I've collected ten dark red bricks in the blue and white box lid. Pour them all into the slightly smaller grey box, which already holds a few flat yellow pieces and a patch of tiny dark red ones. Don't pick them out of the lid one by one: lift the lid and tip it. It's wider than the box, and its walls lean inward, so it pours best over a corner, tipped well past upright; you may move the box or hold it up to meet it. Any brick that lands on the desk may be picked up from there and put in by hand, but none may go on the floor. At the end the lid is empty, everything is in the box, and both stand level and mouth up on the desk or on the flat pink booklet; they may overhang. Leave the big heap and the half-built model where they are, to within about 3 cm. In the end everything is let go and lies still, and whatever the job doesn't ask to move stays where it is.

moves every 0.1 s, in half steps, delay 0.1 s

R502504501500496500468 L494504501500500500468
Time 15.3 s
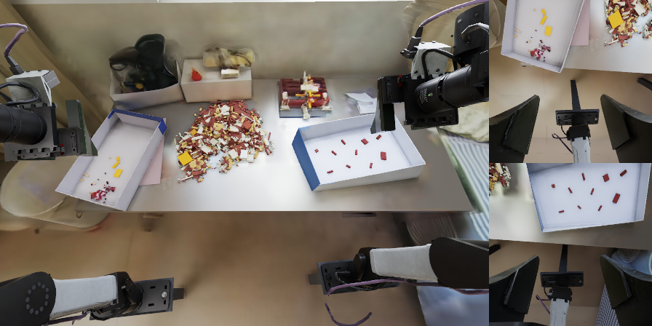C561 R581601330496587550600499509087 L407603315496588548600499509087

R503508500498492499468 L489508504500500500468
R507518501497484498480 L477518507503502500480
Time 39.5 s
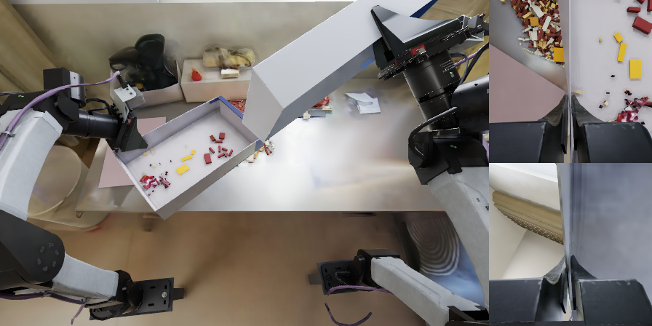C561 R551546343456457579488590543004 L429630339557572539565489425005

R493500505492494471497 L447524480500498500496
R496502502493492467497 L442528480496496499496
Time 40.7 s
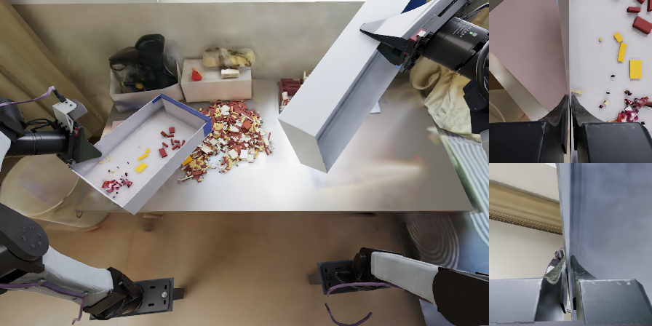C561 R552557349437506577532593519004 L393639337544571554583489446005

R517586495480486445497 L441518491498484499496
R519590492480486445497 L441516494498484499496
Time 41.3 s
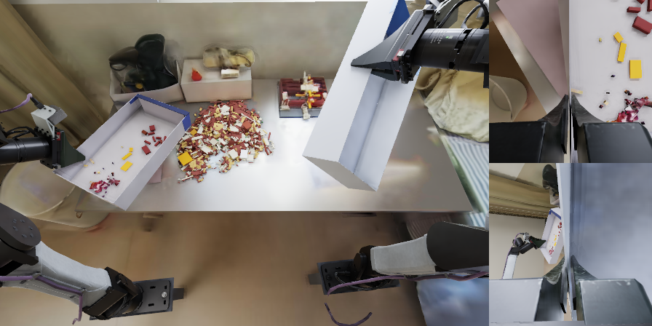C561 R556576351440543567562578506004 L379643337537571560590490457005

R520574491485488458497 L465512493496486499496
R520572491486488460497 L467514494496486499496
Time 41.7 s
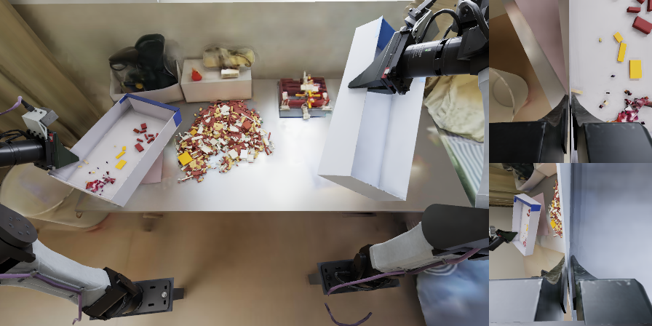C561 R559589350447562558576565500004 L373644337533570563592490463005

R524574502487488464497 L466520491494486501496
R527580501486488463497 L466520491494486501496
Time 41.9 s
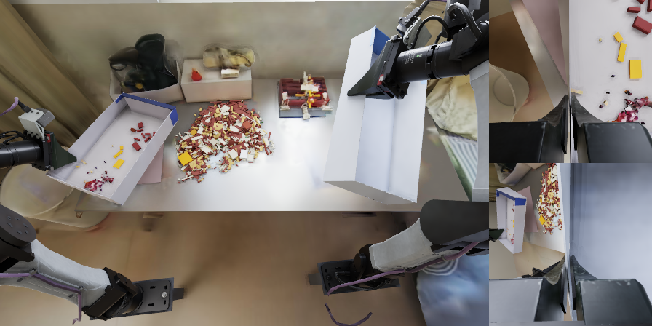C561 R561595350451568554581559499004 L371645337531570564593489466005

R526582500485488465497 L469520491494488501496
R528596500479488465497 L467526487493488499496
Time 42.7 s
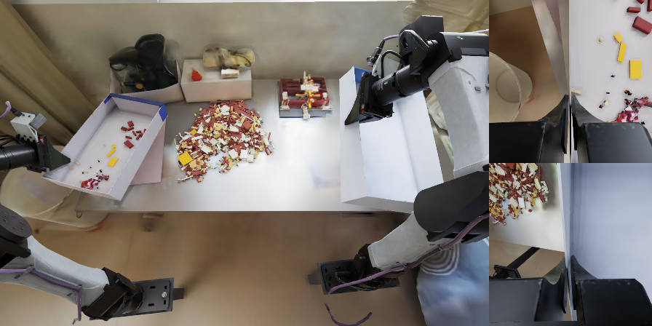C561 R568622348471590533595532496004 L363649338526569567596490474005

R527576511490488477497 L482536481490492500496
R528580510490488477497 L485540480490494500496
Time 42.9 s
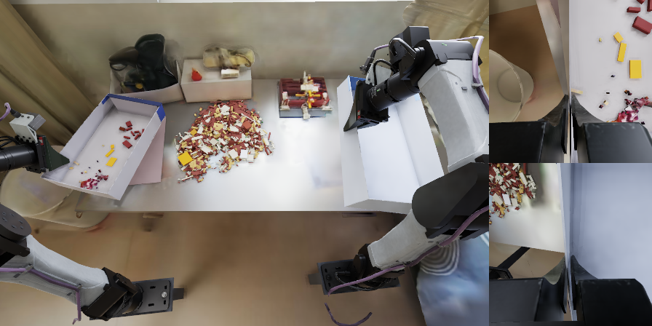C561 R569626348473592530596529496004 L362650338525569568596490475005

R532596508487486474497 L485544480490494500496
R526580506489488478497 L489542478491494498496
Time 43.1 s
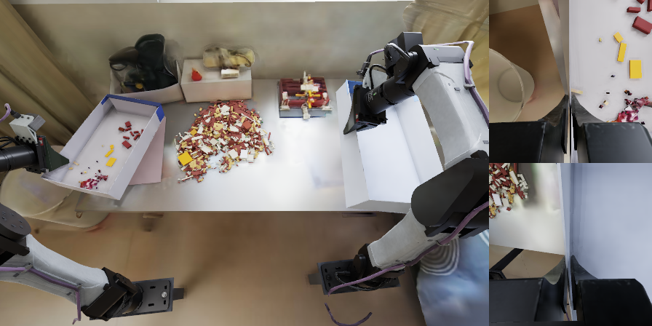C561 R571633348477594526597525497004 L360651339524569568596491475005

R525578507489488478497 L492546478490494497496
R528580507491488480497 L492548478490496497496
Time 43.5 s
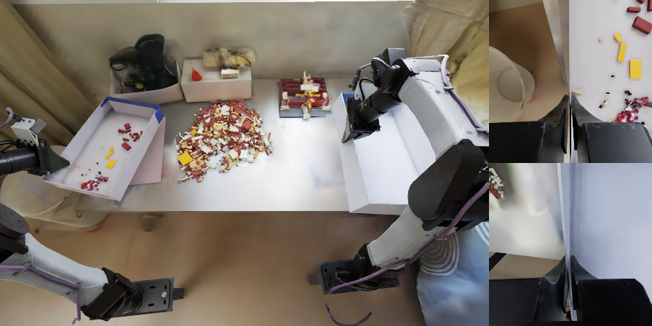C561 R574645349483596520598518499004 L359655338524569568597490476005

R526578503492490484497 L496550479491498498496
R526578506496490486497 L494550482490498500496
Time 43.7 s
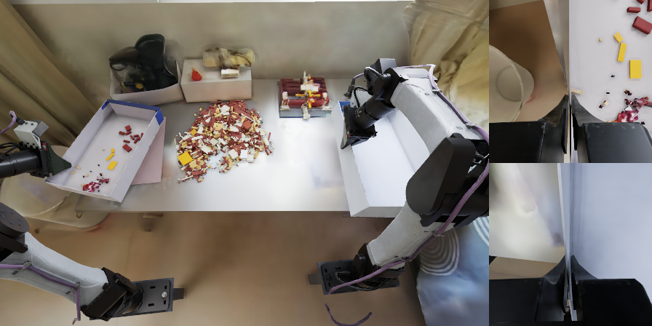C561 R575650349485597518599515499004 L359657338524569568597490477005

R526578503494490488497 L495550481490498500496
R524582502493492489497 L498556480490498500496
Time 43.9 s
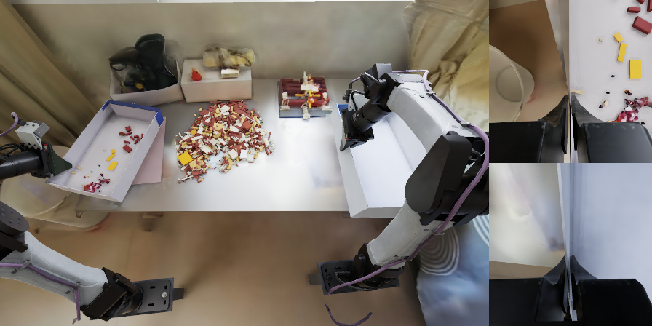C561 R576654348486598517599514500004 L358658338524569568597490477005

R526580503497492490497 L499560479490498500496
R523572500499494492497 L499560479492498501496
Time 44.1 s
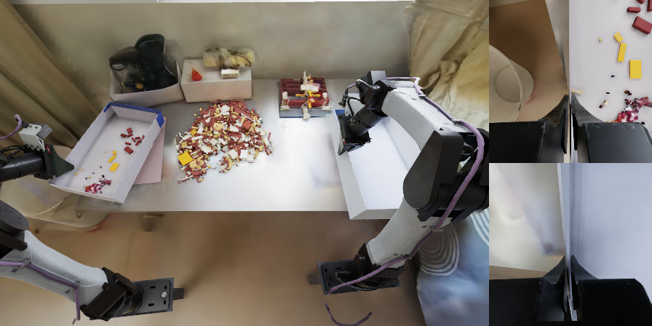C561 R576660349487598516599513501004 L358661338524569568597490477005

R523562500499494492497 L498558480492498501496
R520550503498496493497 L498552480492498501496
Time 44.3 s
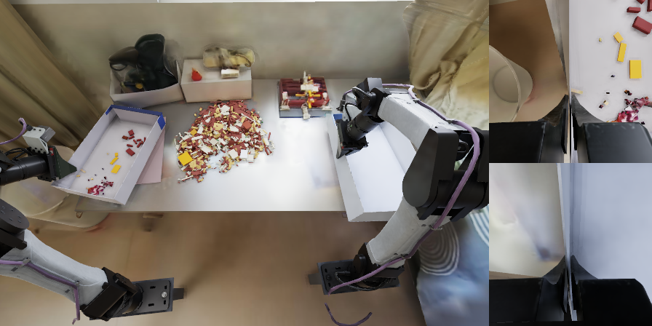C561 R577665348487598515599513502004 L359664338524570568597489477005

R519542502498496493497 L495546481492498501496
R517532498498496493540 L496538479492498501540
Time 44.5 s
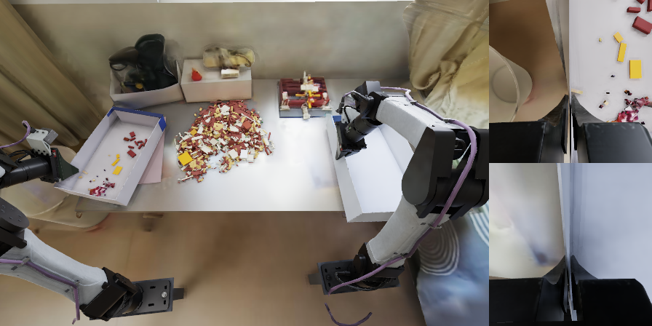C561 R577667349487598516599512502004 L358666338524569568597489477005

R516526492495496493540 L500534477492498501540
R515520491495496493540 L502532476490498500540
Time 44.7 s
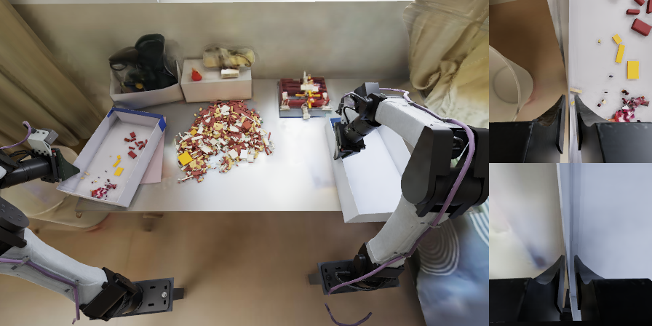C561 R578668350488598517599512502028 L358667339523569568597490477028

R513518490494496495514 L504532475490498497513
R512518489494496495509 L503530474490498497508
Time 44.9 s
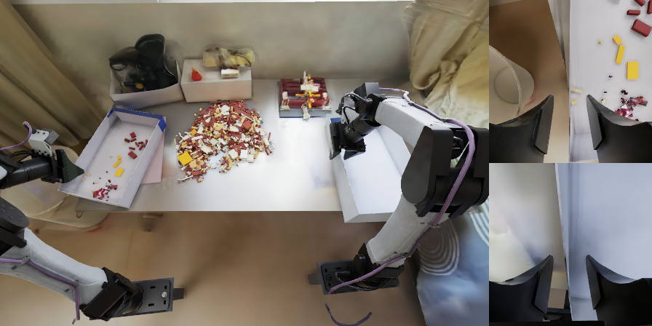C561 R578669350488598518599511502050 L358667339523569569597491477050

R513518487492496497500 L504530475490498497500
R510518487492496497500 L504530475490498497500
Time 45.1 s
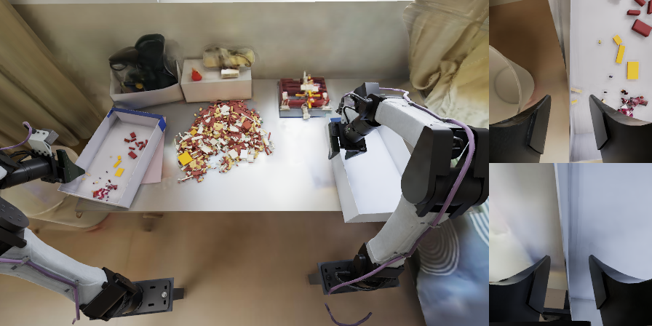C561 R578669350489598518599511503055 L358667339523569569597491477054

R511518486492496497500 L504530475490498497500
R510518487492496497500 L506530474490498497500
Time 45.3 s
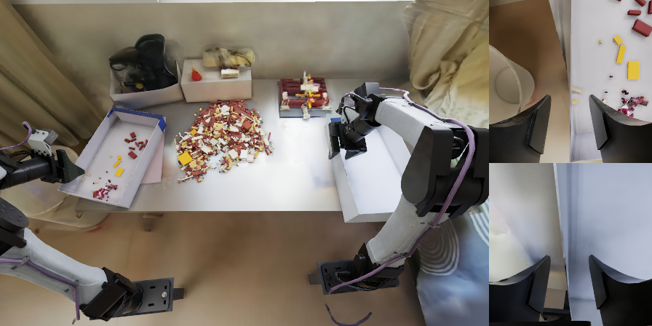C561 R578669350489598518599511503055 L358667339523569569597491477054

R511508486492496497500 L507522472488498496500
R511498486492496497500 L505512471488498496500
R512472482492496497500 L506486467488498496500
R516444480495496496500 L504462463488498496500
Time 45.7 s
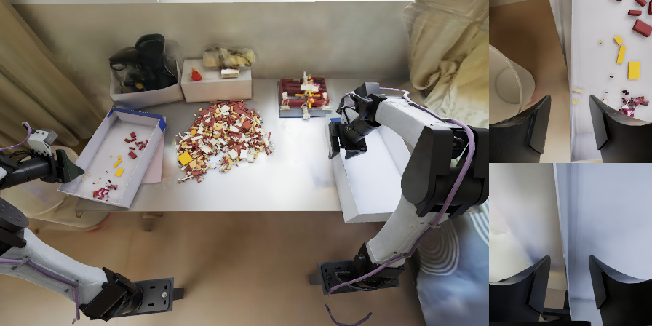C561 R578669350489598518599511503055 L357667339523569569597491477054

R522404469501496496500 L508422461490498500500
R527372460508496496500 L513390462492500501500
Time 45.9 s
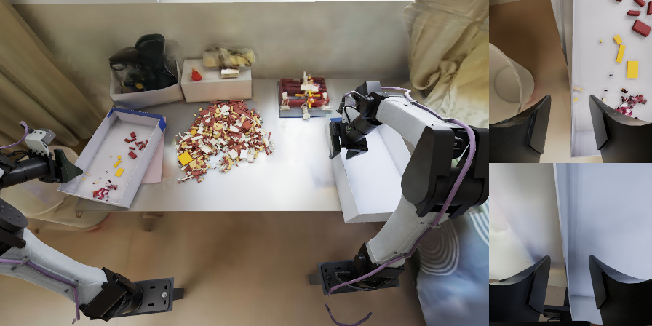C561 R579665349489598517599511502055 L356664338523569569597490478054

R530364450523498493500 L521378461495500503500
R528376446535498492500 L524382463496502505500
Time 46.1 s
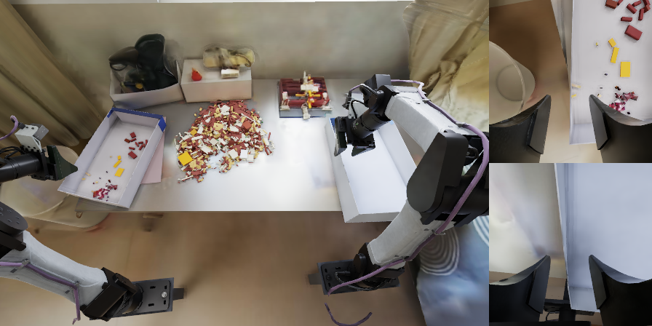C561 R580657348489597521599510502055 L356657338522569569597491478054

R526404442539498493500 L531408461495502503500
R525432443539496493500 L533428462494502501500
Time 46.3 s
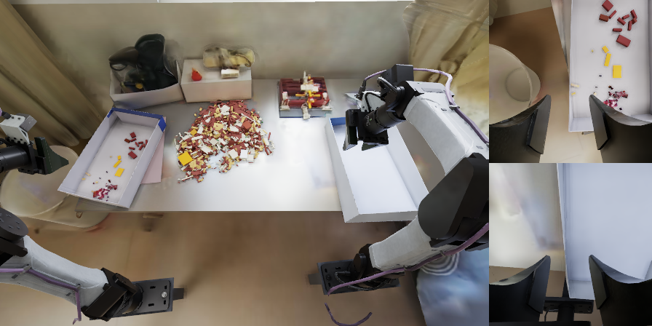C561 R582646344491594533600508502055 L357647338520567571597494478054

R525448456542496492500 L533440465493502502500
R523448467546496493500 L532440469495502503500
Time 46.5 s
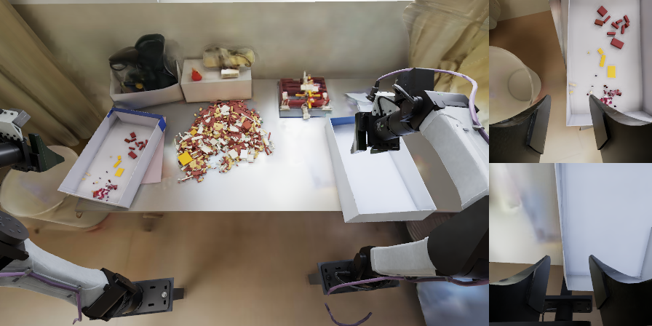C561 R585640338494591541600506501055 L358642337520567572597495477054

R520444475546494493500 L531436474496502505500
R519442479545494495500 L531434477498502506500
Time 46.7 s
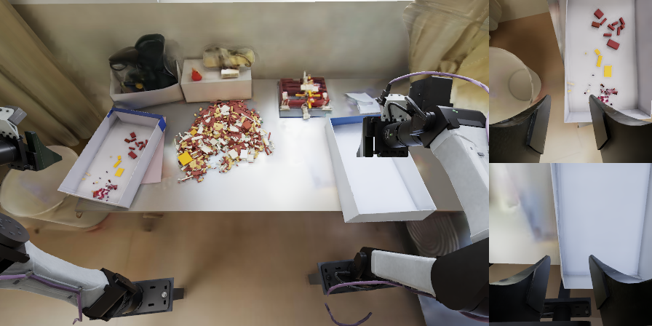C561 R587635333496585553600504500055 L359638336520566572597496477054

R519444479541492494500 L535436479498502506500
R520448475538492494500 L538438481
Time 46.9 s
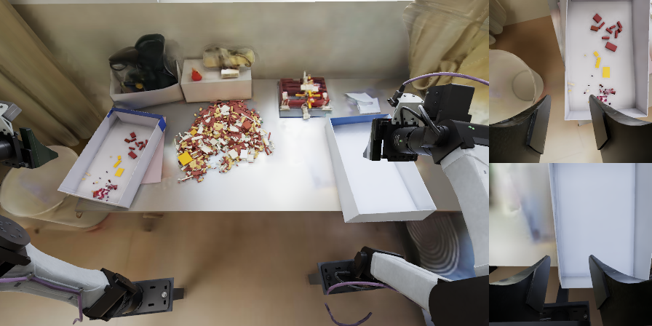C561 R588632332497580560600503500055 L359634337519566573597498477054

R517452472532492495500 L538442481
R515454471527490496500 L536446480493498502500
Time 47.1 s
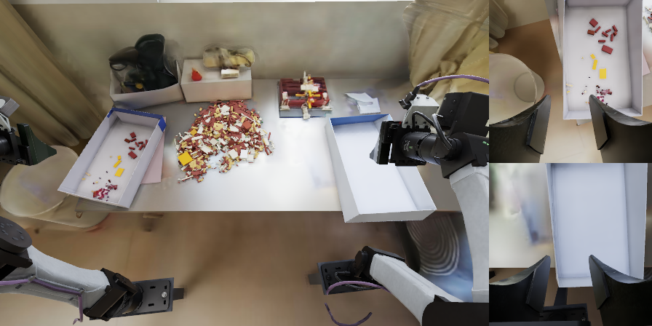C561 R591628328499575566600502499055 L361630337519565574597499476054

R510462477518488497500 L535456479492498501500
R506472479511488499500 L531462477492498501500
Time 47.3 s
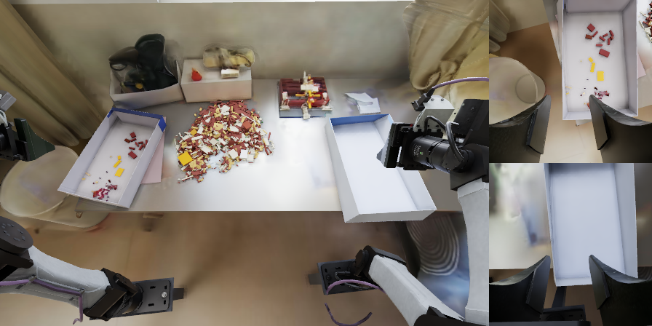C561 R593624326500570571600501499055 L362626338519564574597499475054

R499482482506488499500 L524470476492498501500
R495482483504488498500 L521478473492496501500
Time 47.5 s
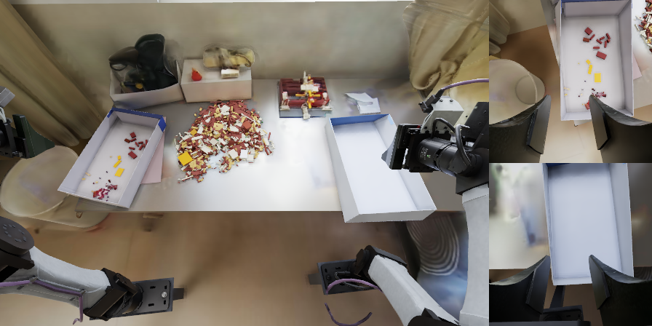C561 R594623324500569573600502499055 L364624338520564574597499475054

R493482489504490498500 L520484472489496501500
R492482494504490498500 L518486474490498503500
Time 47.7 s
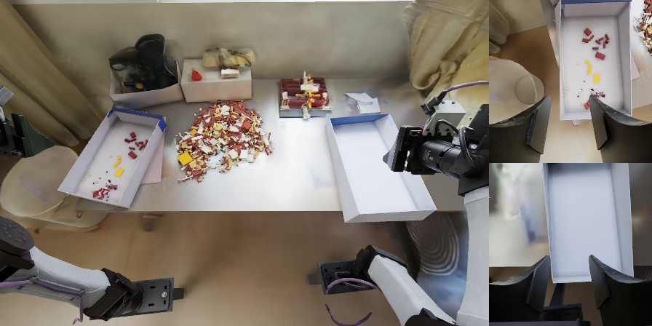C561 R594623323499569572600502500055 L364623338520564574597498476054

R494482498505492497500 L516488474490498503500
R496480499505492497500 L514490473492498504500
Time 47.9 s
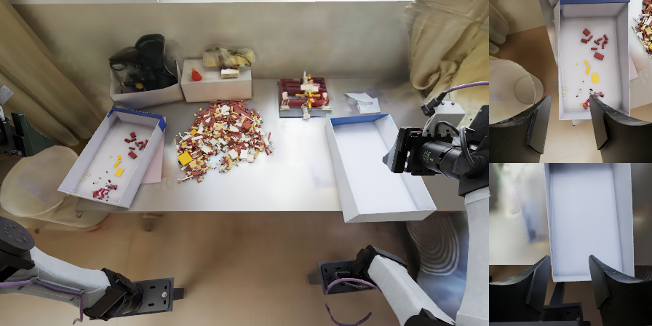C561 R594623323498569572600502501055 L365623338520564574597498475054

R497480500505494497500 L513490474492498504500
R497480500505494497500 L513490474492498504500
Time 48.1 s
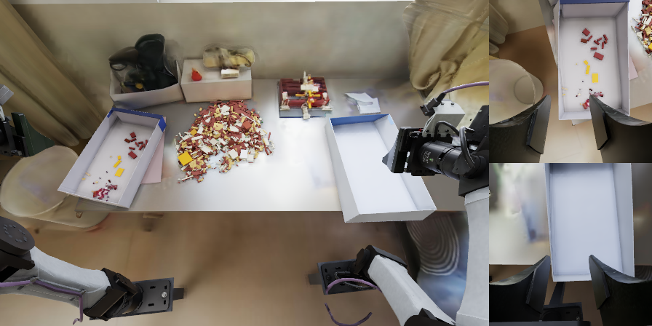C561 R594624323498569572600502501055 L365623338520564574597498475054

R497478500507494498500 L513490474492498504500
R497478500507494498500 L513490474492498504500
R497478500508494496500 L513490474492498504500
R496480502507494495500 L510492477492498504500
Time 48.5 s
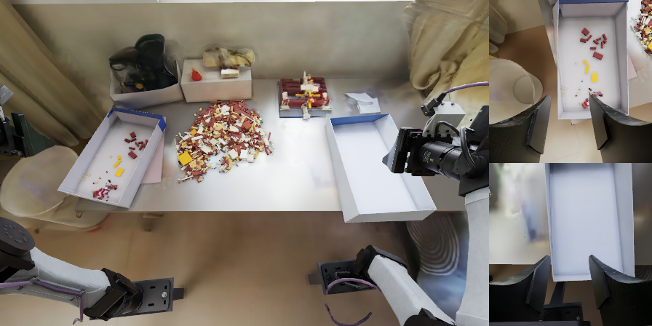C561 R594623323498569572600502501055 L365622337520564574597498475054

R496480502507494495500 L505498484492498504500
R496480502505494497500 L500506490493498502500
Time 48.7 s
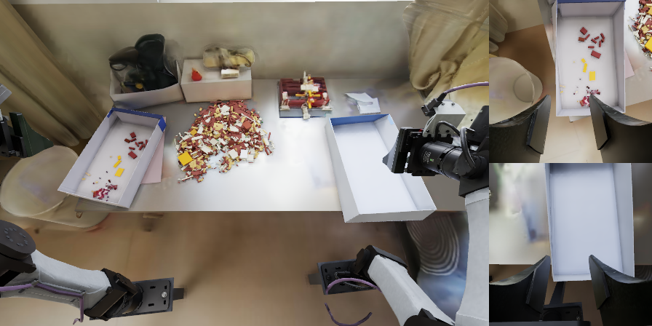C561 R594623323498569572600502501055 L366621336520565574597498476054

R499480502505494497500 L497508495495498503500
R499480502505494497500 L495508496
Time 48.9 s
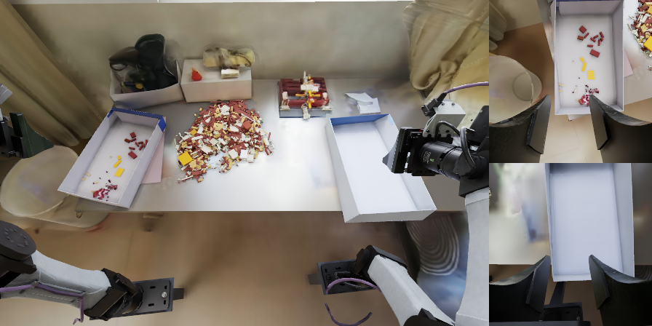C561 R594623323498569572600502501055 L367621335519566573597498476054

R496480502505494497500 L495506496
R496480502505494497500 L497506498
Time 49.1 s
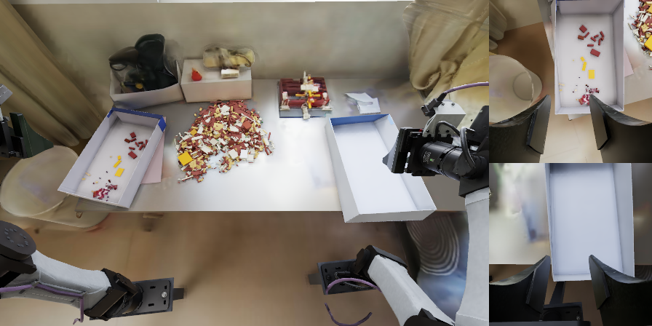C561 R594623323498569572600502501055 L367621335519566573597498476054

R498480503505494497500 L497506498
R498480503505494497500 L497506498
R498480503507494495500 L497506498
R498480503505494497500 L497506498
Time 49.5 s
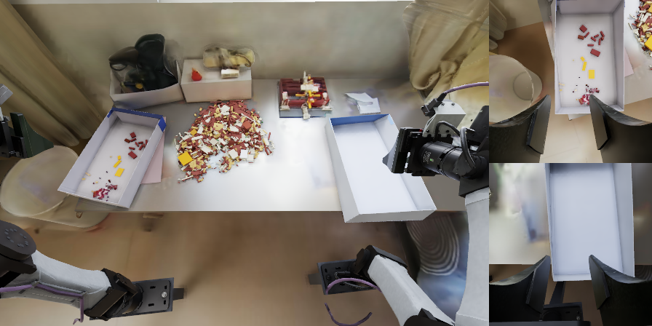C561 R594623323498569572600502501055 L367621335519566573597498476054

R498480503505494497500 L497506498
R498480503505494497500 L497506498
